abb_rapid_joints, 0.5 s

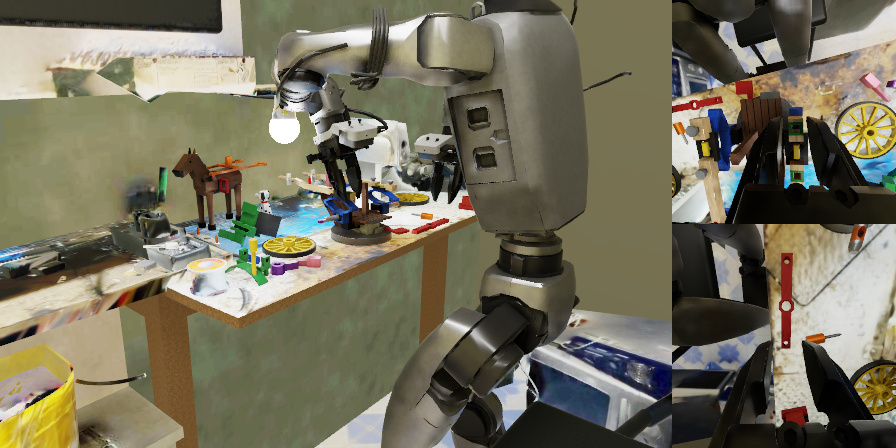R joints -75 -78 93 -43 49 44 15, 157 -131 53, 0 26 -97, 100 -3 -1, 27. L joints -95 45 -99 21 -12 -63 -75, 207 81 90, -38 0 -92, 21 97 -8, 22. Camera -363 749 302, 64 -71 -29, -74 -67 0
T_ROB_R: MoveAbsJ [-74.6,-78.1,92.7,-43.2,48.7,43.7,14.8], vmax, fine, tool0;
T_ROB_R: g_MoveTo 26.6;
T_ROB_L: MoveAbsJ [-94.5,44.6,-99.1,20.5,-12.0,-63.3,-74.9], vmax, fine, tool0;
T_ROB_L: g_MoveTo 22.2;

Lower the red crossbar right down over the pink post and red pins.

T_ROB_R: g_MoveTo 27.7;
T_ROB_L: MoveAbsJ [-104.2,44.9,-107.1,22.1,-21.6,-66.8,-76.4], vmax, fine, tool0;
T_ROB_L: g_MoveTo 22.3;
